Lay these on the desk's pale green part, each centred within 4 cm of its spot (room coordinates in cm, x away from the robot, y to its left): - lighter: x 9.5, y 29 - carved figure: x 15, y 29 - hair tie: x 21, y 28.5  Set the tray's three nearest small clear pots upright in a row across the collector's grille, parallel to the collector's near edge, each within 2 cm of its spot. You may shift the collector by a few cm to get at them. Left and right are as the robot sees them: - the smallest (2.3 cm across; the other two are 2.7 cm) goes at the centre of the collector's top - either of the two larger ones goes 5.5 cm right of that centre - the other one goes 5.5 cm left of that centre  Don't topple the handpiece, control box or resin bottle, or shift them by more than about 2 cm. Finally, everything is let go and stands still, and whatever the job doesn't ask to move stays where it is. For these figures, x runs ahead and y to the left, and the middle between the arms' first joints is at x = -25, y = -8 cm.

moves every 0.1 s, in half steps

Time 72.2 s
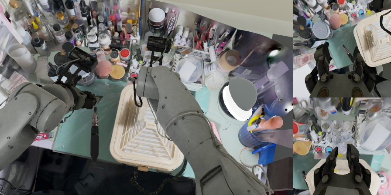C573 R512751348505590543599502486026e544672253 L461724327526586544586501448070e391675242

R500484500500500500485
R502466500498500498485
R503448506
R506438509498500498490
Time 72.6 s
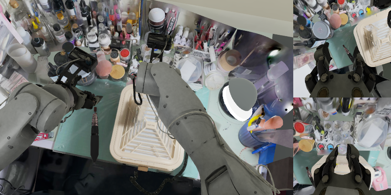C573 R512744347505591540599501485026e547671254 L461724327526586544586501448070e391675242

R504460510
R503482508
hold
hold
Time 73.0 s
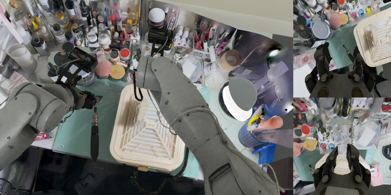C573 R513740348505591541599501485026e549670255 L461724327526586544586501448070e392676242

hold
hold
R502494486502494502490 L514504508498504502500
R503486473503488504490 L527510514498506502500
R511484456505484503490 L545512523501508504495
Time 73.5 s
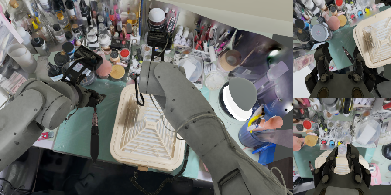C573 R513738344502591542600503491026e556674252 L465725329525587543584502446069e395676245

R515480447507480505490 L552518528501508506495
R516482438507480505490 L560518528501510504493
R518482438507482503490 L558518528501510504500
R513484437504482501490e559530455 L556516529501508506495
